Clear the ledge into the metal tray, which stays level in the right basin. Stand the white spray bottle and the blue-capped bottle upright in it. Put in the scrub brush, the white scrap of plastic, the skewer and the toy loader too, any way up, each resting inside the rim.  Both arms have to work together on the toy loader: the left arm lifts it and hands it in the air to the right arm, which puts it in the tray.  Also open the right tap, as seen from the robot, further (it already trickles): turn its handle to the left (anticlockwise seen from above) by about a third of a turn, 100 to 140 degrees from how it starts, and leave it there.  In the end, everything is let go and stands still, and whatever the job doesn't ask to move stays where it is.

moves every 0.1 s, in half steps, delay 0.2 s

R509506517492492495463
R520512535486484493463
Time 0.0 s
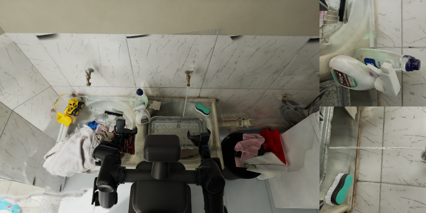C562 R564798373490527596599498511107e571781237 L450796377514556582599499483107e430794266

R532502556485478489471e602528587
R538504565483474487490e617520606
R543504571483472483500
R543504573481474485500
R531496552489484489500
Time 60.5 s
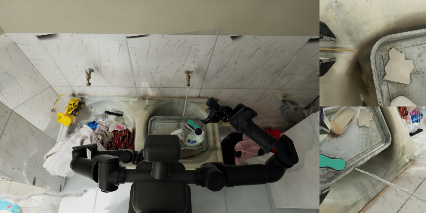C562 R573784386448579532552500585079e634719295 L482829332508595530597500475026e393768311

L498508502
L498508502
L498508502
L498508502
L498508500
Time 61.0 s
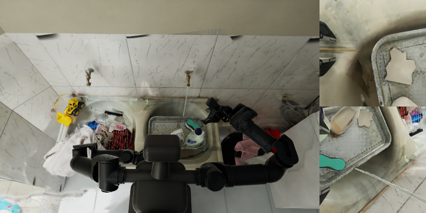C562 R573784386448579532552500585079e634719295 L482831331508595530597500475026e393768312

L500508500
L500500500
hold
hold
hold
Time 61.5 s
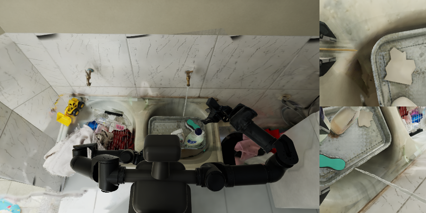C562 R573784386448579532552500585079e634719295 L482831332508595530597500475026e393768312

hold
L500500502500500500473
L500500502502500500473
L500500502500500500484
hold
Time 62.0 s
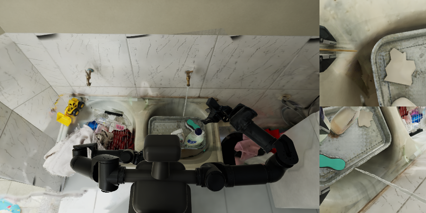C562 R573784386448579532552500585079e634719295 L482831332508595530597500475002e393768313

L500490502
L500480502
L502466502
L500462502
L500474504e497486516
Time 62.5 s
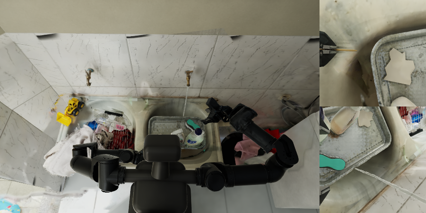C562 R573784386448579532552500585079e634719295 L482829331508595529597500475002e393767313

L500490504e497488512
hold
hold
hold
hold
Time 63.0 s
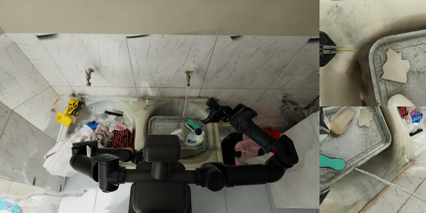C562 R573784386448579532552500585079e634719295 L481825332507595530597500475002e393766316

L506498528502498500498
L510498555502496500498
L511496577504494500498
L511496581504492500498
L511496571502494500498
L511496571502494500498
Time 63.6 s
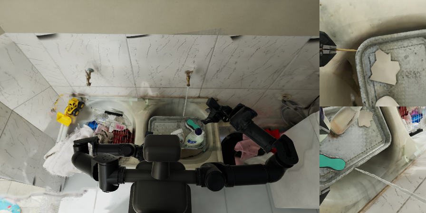C562 R573784386448579532552500585079e634719295 L484825343507595530598500478002e395765321

L511496577502494500498e519482541
L511496579504494500498e519480543
L511496579504494500498
L511498575502492500498
L511496577502492500498
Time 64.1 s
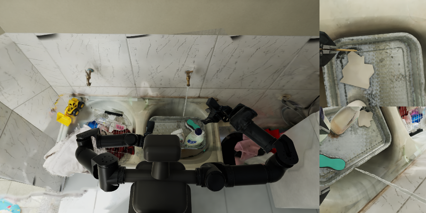C562 R573784386448579532552500585079e634719295 L487824360506595531599500483002e401762329

L513496577502494500498
L513498579502494500498
L511498577502492500498e528478538
L509514571502494500498e530484534
L508532567502494502498
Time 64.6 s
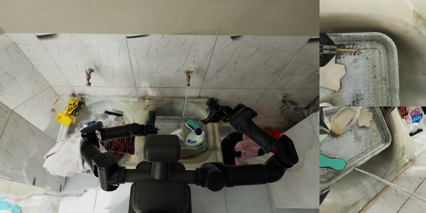C562 R573784386448579532552500585079e634719295 L490824378504595532599499489002e407761337

L504540554
L504544532
L501546516
L500544504
L498536504500498500498
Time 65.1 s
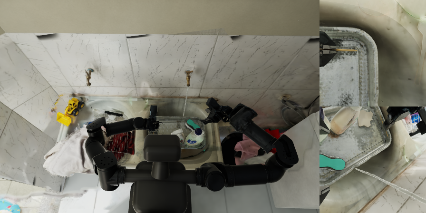C562 R573784386448579532552500585079e634719295 L492832390503594533600500492002e413760341

L498522502
L498520500
L500520500
L498520500
L498516500
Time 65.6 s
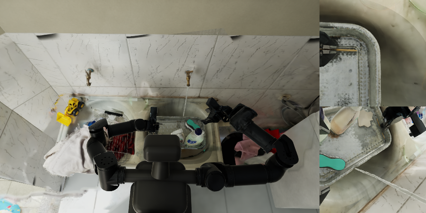C562 R573784386448579532552500585079e634719295 L492839390503594534600499492002e415763341

L500514500
L500514500
L500516498
L498512500
L498508500
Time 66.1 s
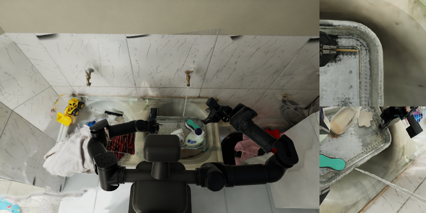C562 R573784386448579532552500585079e634719295 L492842390503594533600500492002e416764340

hold
hold
hold
L500502500500500502514
L500502500500500500512
L500500500500500500510
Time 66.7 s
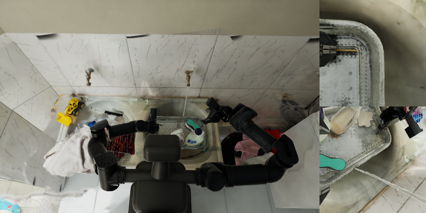C562 R573784386448579532552500585079e634719295 L492843390503594533600500492004e416764340

hold
hold
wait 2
L500470498
L500440498
L496410502
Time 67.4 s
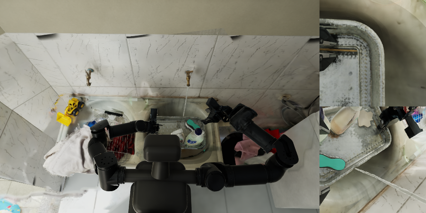C562 R573784386448579532552500585079e634719295 L491842390502594533600501493013e415763340

L490400503
L465424508506502498500
L445450510508502499500
L431470509508502501500
L433474510508502499500
